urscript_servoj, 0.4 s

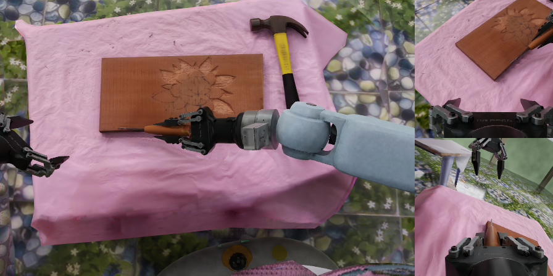R joints -25 48 -41 101 13 0 -14, 413 110 76, 29 88 -37, 89 -11 43, 24. L joints -7 -3 54 -106 -50 30 37, 424 315 115, 31 -43 -85, -81 -58 0, 103. Camera 127 67 957, 27 -6 -96, -20 -98 0
servoj([-0.4343, 0.8353, -0.7224, 1.7673, 0.2186, -0.0012, -0.2471]) # right
rq_move(197) # right
servoj([-0.1307, -0.0542, 0.9436, -1.8528, -0.8692, 0.5210, 0.6494]) # left
rq_move(1) # left

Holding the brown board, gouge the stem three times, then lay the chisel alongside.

servoj([-0.5939, 0.8065, -0.6648, 1.8315, 0.4040, -0.0452, -0.1604]) # right
rq_move(255) # right
rq_move(0) # left
